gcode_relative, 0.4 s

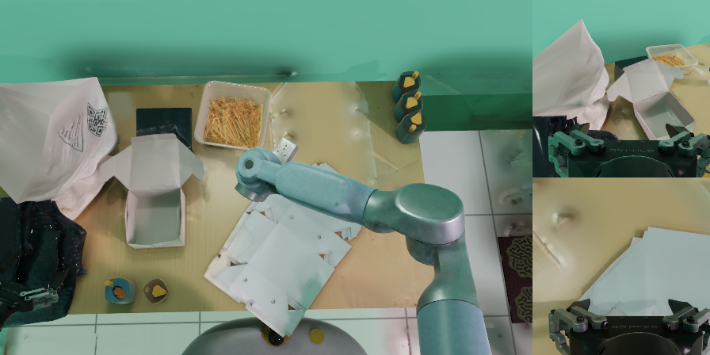R 500 -61 10, 14 -28 -95, -59 -79 15, 104. L 295 462 252, 75 -28 -60, -36 -93 -2, 104. Camera 163 18 1208, 29 -1 -96, -2 -100 0

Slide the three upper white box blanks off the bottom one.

T1 G91 G1 X-10.1 Y-25.9 Z0.2 A0.3 B0.2 C-5.0 S103.6
